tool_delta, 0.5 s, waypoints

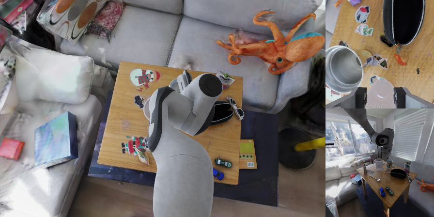R 88 858 294, -15 98 14, 25 17 -95, 32. Camera 1028, 0 95 31, 100 0 0

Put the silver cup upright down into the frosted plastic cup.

R512465510500512497499
